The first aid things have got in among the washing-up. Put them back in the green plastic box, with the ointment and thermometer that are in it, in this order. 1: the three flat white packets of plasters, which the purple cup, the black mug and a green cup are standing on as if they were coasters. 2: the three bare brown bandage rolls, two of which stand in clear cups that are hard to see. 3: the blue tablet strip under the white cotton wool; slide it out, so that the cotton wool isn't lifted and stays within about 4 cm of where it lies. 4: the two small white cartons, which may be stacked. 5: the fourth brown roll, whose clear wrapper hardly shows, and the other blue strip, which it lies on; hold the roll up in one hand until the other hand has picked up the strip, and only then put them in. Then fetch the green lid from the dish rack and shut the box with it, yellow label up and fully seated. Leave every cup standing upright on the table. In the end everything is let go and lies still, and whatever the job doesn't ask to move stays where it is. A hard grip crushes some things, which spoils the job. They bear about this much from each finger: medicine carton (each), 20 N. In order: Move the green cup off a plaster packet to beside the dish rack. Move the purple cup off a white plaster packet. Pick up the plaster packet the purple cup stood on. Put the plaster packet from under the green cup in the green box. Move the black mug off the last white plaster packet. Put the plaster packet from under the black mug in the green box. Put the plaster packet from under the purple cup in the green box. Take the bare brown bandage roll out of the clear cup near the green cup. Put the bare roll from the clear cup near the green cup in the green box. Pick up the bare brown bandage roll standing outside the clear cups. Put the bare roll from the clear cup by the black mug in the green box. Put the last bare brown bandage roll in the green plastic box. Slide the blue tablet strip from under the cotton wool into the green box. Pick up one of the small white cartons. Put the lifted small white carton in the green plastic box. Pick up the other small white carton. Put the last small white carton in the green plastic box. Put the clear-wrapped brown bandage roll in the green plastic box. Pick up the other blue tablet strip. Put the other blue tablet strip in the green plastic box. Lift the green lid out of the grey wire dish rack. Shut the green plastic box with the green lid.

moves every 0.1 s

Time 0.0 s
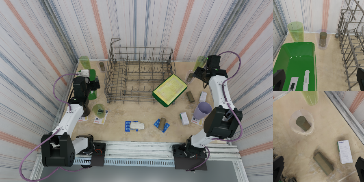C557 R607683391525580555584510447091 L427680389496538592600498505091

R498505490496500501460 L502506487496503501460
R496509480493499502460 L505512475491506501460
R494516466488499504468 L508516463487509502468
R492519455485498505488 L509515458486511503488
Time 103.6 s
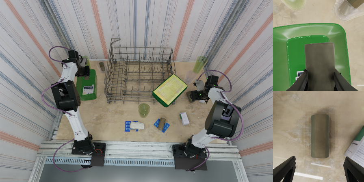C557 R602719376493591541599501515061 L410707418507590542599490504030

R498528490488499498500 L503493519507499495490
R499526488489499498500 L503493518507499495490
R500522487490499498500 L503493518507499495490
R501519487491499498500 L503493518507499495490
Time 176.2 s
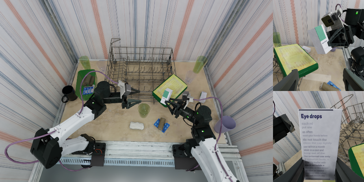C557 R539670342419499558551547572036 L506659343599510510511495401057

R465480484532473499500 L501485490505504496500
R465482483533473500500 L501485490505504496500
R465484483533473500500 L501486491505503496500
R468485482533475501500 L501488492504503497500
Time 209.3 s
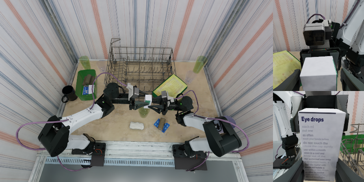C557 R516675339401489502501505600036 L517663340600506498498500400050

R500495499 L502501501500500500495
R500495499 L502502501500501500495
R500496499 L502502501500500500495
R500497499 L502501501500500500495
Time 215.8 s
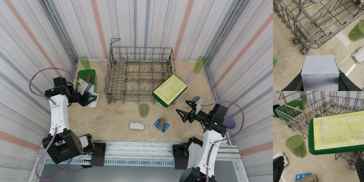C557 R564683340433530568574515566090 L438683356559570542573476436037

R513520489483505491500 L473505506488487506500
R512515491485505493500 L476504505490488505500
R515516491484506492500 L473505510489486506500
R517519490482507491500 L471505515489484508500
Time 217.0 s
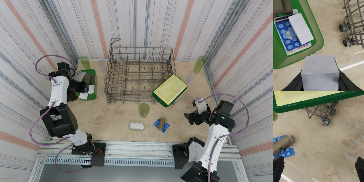C557 R580693336467572561588500547090 L418694376522593530595487473037

R521518489482509491500 L481504526491483510500
R516515490485508494500 L485501522493486508500
R509511491488506498500 L484504522491485509500
R503508492491504502500 L481505521489482510500
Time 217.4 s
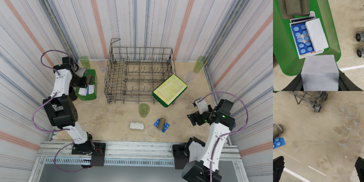C557 R585695334478580556590495543090 L413697386508596525599496486037

R499506494493503504500 L485502517491485508500
R497505495494502506500 L485507511489485508500
R496504495494502506500 L484507505488485508500
R496504495494502506500 L482506506489486508500
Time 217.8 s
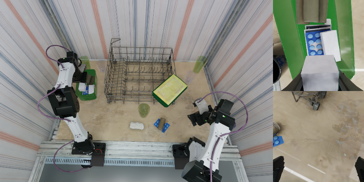C557 R586696334480581555591494542090 L408700395496598519600504498037

R496504495494502506500 L484508502489487507500
R495504495495502506500 L487508494489489506500
R495504495495502507500 L489505492490491505500
R495504495495502507500 L491503491492492504500
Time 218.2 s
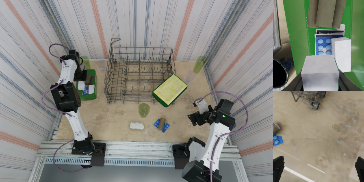C557 R586696334480581555591494542090 L405703399489599513599511506037

R495504495495502507500 L492502492493493503500
R495504495495502507500 L493502492493494503500
R495504495495502507500 L493502492493494503500
R495503496496501506500 L493503492493494503500
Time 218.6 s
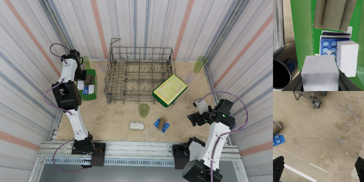C557 R585697333478582553591497542090 L402705400484598509598515511037

R495501497497501505500 L495501491493495502500
R497499499499500503500 L498499490494497501500
R497498500 L499498489495497500500
R498498500 L500497488495498500500
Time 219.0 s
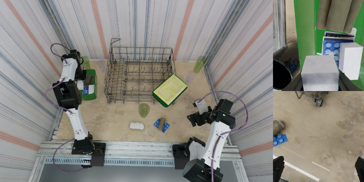C557 R585697333477583551591499541090 L401706401482598508598517513037

R498499500 L501497488495498500500
R498499500 L501497488495498500500
R498499501 L501497489495498499500
R498499501 L501497489496499499500
R498499501 L501497490496499499500
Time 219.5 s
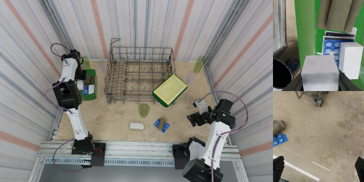C557 R585697333477583551591499541090 L401706400482598507598517513037

R498499500 L501498489496499499500
R498499501 L501498489496499499500
R498499500 L501498489496499499500
R498499500 L501498489496499499500
R498499500 L501498489496499499500
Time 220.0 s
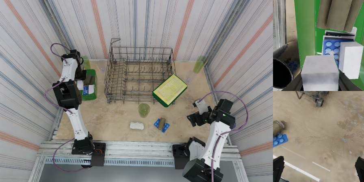C557 R585697333477583551591500541090 L401706400482598507598517513037

R498499500 L501498490496499500500
L500498492497499500500
R498499500 L500497495
L499497497
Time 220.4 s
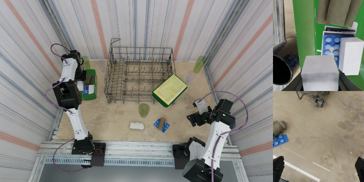C557 R585697333476582552591500542090 L401706398483598504598517513037

L499497498
L499497498
L499497498
L499497498
L499497498
L499497498
L499497498
L499497499
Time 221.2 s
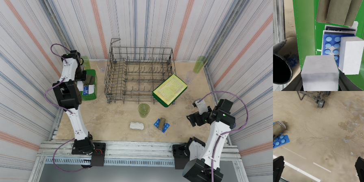C557 R584697333476582552591501542090 L401706398483598503598517513037

L499497499
L499497500
L499497500
L499497501
L499506504499500498500
L498516507498500497500
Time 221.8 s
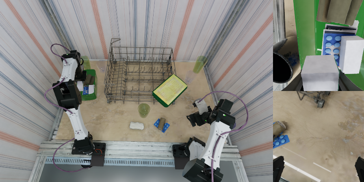C557 R584697333476582552591501542090 L401706398483598503598517513037

L499528507497500495500
L501538505495501492500
L502541504496502491500
L501542504497502491500
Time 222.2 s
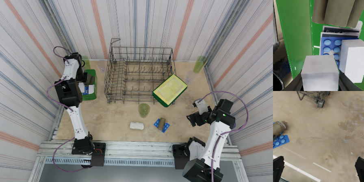C557 R584697333476582552591501542090 L401714399486599497598515512037

L501537503498502492500
L501533504500502494500
L501524504501501495500
L501517504501501495500
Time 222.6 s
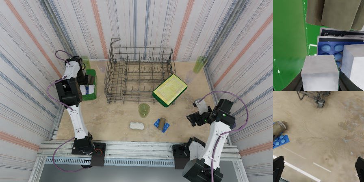C557 R584697333476582552591501542090 L401721398488599495599512512037

L501512504501501496514
L501512503501501496508
L500511503501501496500
L500511503500501496500
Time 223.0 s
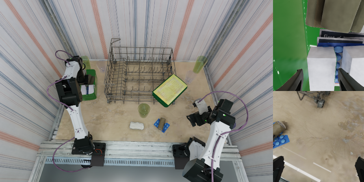C557 R584697333476582552591501542090 L401721399488599496599512512045

L501511502500501496500
L501511502500501496500
L501511502500501496500
L501496502503502497500
L501482502507502497500
L501459501512503498500
L502436499517503499500
L507438487518504499500
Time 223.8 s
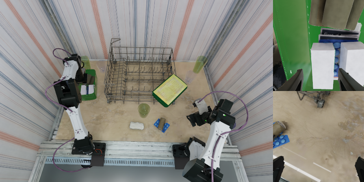C557 R584697333476582552591501542090 L401712399488599503599512512045

L514453473516506498500
L518476462512507496500
L519492466510508496517
L518498472511508496517
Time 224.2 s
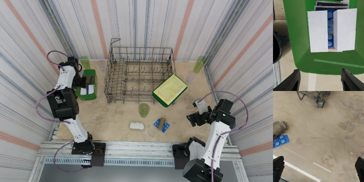C557 R584697333476582552591501542090 L406705383490599509599510508057

L518499474512508497509
L514497484512507497500
L515496485513507497500
L517497483513507497500
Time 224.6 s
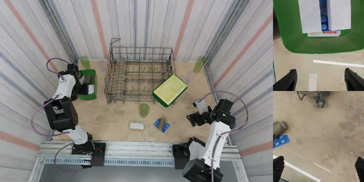C557 R584697333476582552591501542090 L410706372491599513600508505061

L521500474512508497500
L517497482511507497500
L519497484511507497500
L523500483511508497500
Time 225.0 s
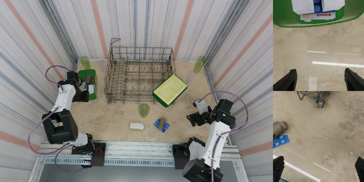C557 R584697333476582552591501542090 L413707361493598518600507503061

L529504475510509497500
L525501483510508497500
L527499486510507497500
L530501486510507496500
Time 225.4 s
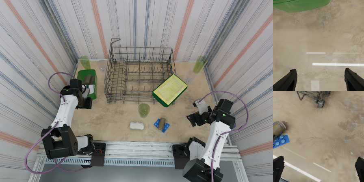C557 R584697333476582552591501542090 L419708353494597522600507497061

L536504480509507496500
L529502486508504496500
L530502488508503496500
L533504486506502496500
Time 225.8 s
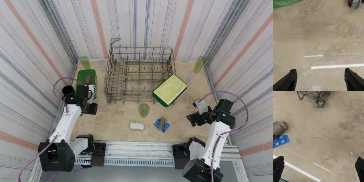C557 R584697333476582552591501542090 L430709346498596528599505489061

L539506481506503496500
L528503487506500497500
L527504488505498497500
L530505488504498498500
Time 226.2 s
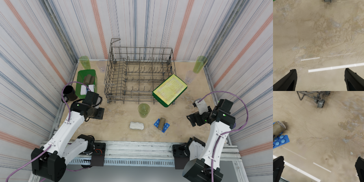C557 R584697333476582552591501542090 L441710340502595532598503483061

L537507485504499498500
L527505489504497498500
L526504493505495498500
L529503495505495498500
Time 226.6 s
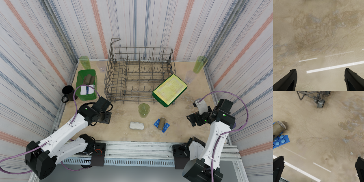C557 R584697333476582552591501542090 L452711335504594534598503479061

L538505494505498498500
L530503499505496497500
L532501504506495496500
L539498507508496495500
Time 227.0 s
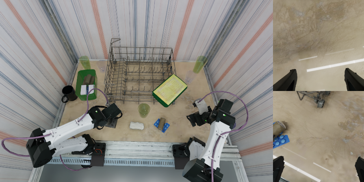C557 R584697333476582552591501542090 L461715330501595532597507476061

L549495507509498494500
L542493508508498493500
L542492510508497492500
L544493509508498492500
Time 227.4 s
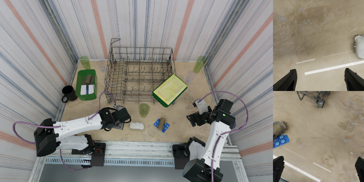C557 R584697333476582552591501542090 L472715329502593536597507475061

L552494507507500493500
L544495506506500493500
L544494507506499493500
L545495506506499493500
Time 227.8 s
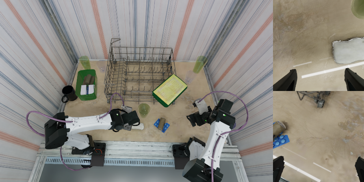C557 R584697333476582552591501542090 L484716329504593538596506473061

L552496504506501494500
L543496504506501494500
L543496505506501494500
L544496505506500494500
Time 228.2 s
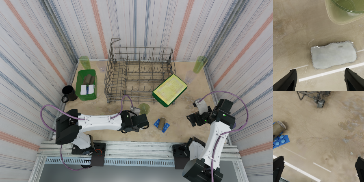C557 R584697333476582552591501542090 L496716328506591540596506471061

L552497503506501494500
L543497503505501494500
L542497503505501495500
L543497503505501495500
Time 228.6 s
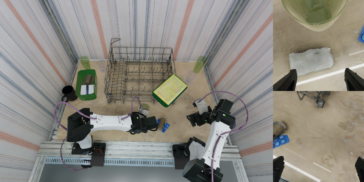C557 R584697333476582552591501542090 L508716327509590542595504469061

L550499502505502496500
L539500501504502496500
L539502502504502497500
L539503502504502497500
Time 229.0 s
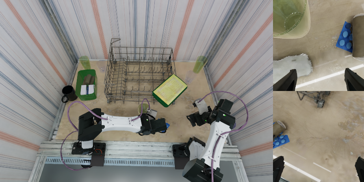C557 R584697333476582552591501542090 L521717326512589543594503467061

L543504502505502497500
L535505501504502498500
L527507502504502498500
L523507503504501498500
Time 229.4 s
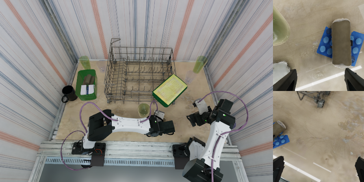C557 R584697333476582552591501542090 L530719325514588545593503465061

L520508504504501498500
L520507503503501497500
L519505503503501497500
L519503503503501496500
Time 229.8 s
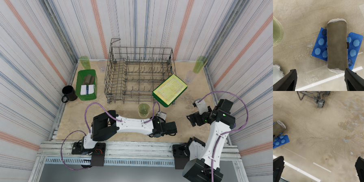C557 R584697333476582552591501542090 L533722325513588545593504464061

L519503503503501496500
L518504503503502497500
L517505503503502497500
L515503503503501497500
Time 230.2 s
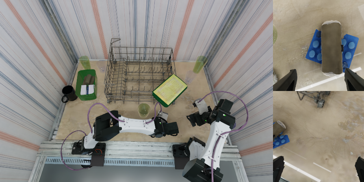C557 R584697333476582552591501542090 L536723325514588545593504464061

L512502502503501497500
L511500502503501497500
L511500502503501497500
L510500502503501498500
L510500503503501497500
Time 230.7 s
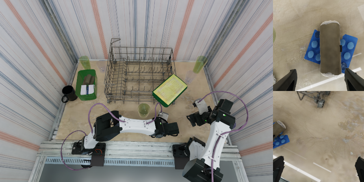C557 R584697333476582552591501542090 L536723325514588546593504464061

L510500503503501498500
L509501502503501498500
L509501502502501498500
L509501502502501498500
L509501502502501498500
L508501502502501498500
L508501502502501498500
L508501502502501498500
L508501502502501498500
L508502502502501498500
L508501502502501498500
L506501502
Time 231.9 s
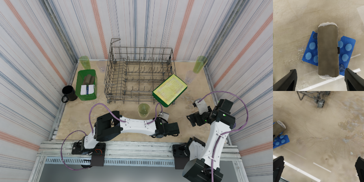C557 R584697333476582552591501542090 L537724326515587546593503464061

L505499501
L505499501
L504499501
L504499501
L504499501
L504499501
L504499501
L504500501
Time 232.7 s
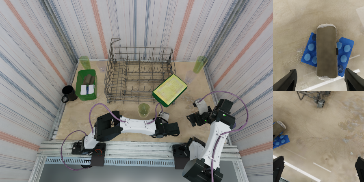C557 R584697333476582552591501542090 L538723326516587547593502464061

L503500500
hold
hold
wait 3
L504507501
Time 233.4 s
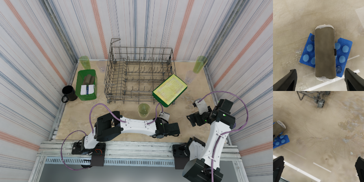C557 R584697333476582552591501542090 L539724326517587547593502463061

L508512501500499500500
L508520501
L505523500
L502521500
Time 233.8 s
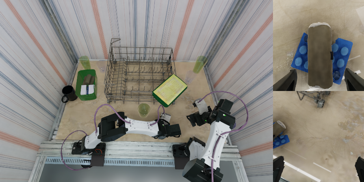C557 R584697333476582552591501542090 L541729326516586547593503463061

L500520500
L497516499
L494513499
L492510499500499502460
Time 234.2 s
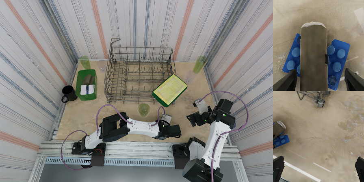C557 R584697333476582552591501542090 L543731326518586548593501463052

L491509499500499502460
L491509499499499502479
L490509498499499503494
L490509498499499503494
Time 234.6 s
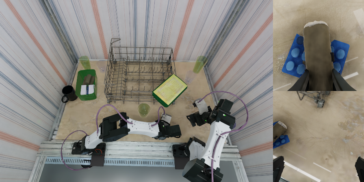C557 R584697333476582552591501542090 L543731326519586548593500463027

L491509498499499503494
L490509498499499503504
L490509498499499503500
L490508498499499503500
L490508498499499503500
L490494498499499503500
L490480498499499503500
R492505499499498500500 L484467498499499503500
R484510498498495499500 L479454498
R479514497498494498500 L476449498501499500500
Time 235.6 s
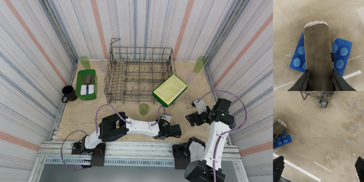C557 R581697333473583549589502545090 L541728326516586548593503463027

R475522495496493497500 L468446497501500499500
R474526495496492496500 L460451497502501499500
R472528495495491496500 L450460496502501502500
R482522499497496496500 L458473497502501504500
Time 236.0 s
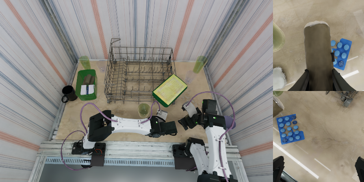C557 R571704330469586541581502558090 L533714325519585549593501462027

R484523498498498496500 L459475497502501504500
R484525497499499496500 L456475497502502503500
R478531494499496496500 L449471496502502503500
R485523497500499497500 L458472497
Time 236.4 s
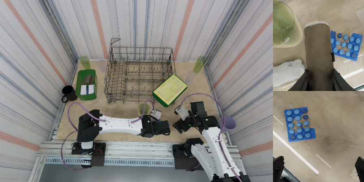C557 R563711326468589533576503565090 L523708325518585550592503461027

R488523497500499497500 L459471498502501501500
R489525496501499497500 L455475498502501503500
R485532491500495496500 L448475497502502504500
R489525493500497497500 L456478498502501503500
